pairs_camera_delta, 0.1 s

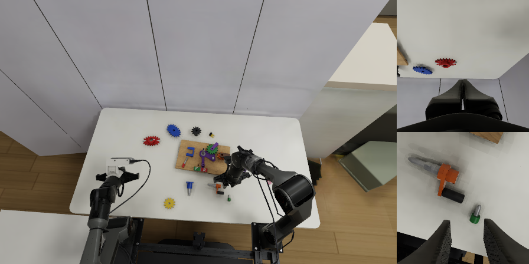R 136 243 1021, -13 65 75, 97 -8 24, 31. L -320 159 947, -4 -23 97, -100 1 -4, 0. Camera 1091, 1 -49 -87

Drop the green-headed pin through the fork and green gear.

R: position x=+6 y=+18 z=-4 rotation rx=-1.4 ry=+6.4 rz=+2.4 grip=-1 | L: position x=+0 y=-1 z=-2 rotation rx=+0.1 ry=+0.1 rz=+0.0
